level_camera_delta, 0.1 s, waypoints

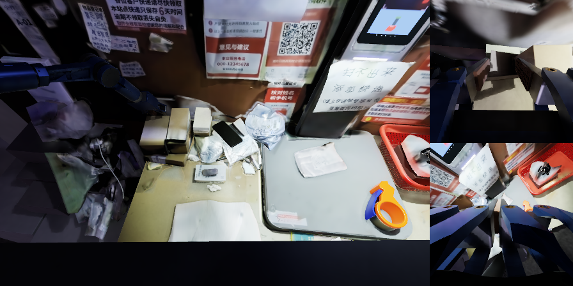R 507 221 230, 0 82 57, 78 36 -51, 0. L -242 646 651, 19 88 43, 98 -18 -8, 43. Base. Head 0 53. Camera 760, 0 80 60, 100 0 0

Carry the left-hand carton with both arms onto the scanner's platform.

R500500500500500500500 L502501497500500500501 E500499
